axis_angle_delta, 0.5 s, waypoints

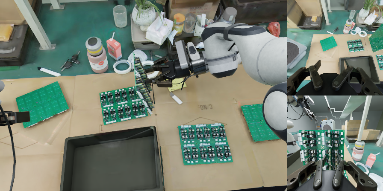R 578 -41 217, -2 96 -27, 100 1 -1, 48. L 347 362 381, 46 0 -89, 2 -100 1, 88. Camera 68 10 948, 50 -4 -87, -7 -100 0

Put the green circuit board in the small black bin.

right position: -2.1 5.3 1.1; rotation: 1.00 -0.02 -0.09 11.5; gripper: 0.8
